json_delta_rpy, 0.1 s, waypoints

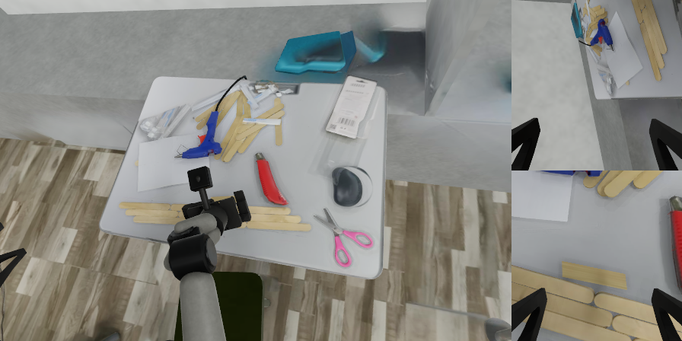R 612 -90 55, 59 20 -78, 37 -93 4, 90. L 433 240 237, 77 -47 -43, -38 21 -90, 89. Camera 436 -351 729, 35 26 -90, 19 -96 -20

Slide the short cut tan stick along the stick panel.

{"right": {"position": {"x": 9.0, "y": 3.9, "z": -6.2}, "rotation": {"roll": 1.3, "pitch": -1.2, "yaw": -2.6}}, "left": {"position": {"x": 9.0, "y": -4.5, "z": -3.9}, "rotation": {"roll": -2.5, "pitch": 1.0, "yaw": 1.2}}}
